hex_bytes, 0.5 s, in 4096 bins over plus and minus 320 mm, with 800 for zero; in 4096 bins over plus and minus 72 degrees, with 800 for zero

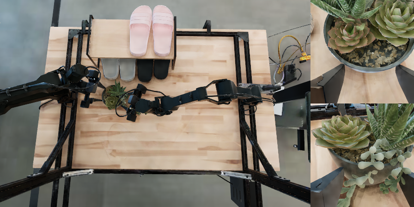R -147 936 186, -85 43 29, 31 -2 95, 57. L -261 929 216, 66 74 -14, -20 -1 -98, 59. Camera 978, 0 98 18, 100 -1 0

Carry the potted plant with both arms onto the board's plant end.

89F8047B28047F17FB60A8738027847F47EE7FF5F7
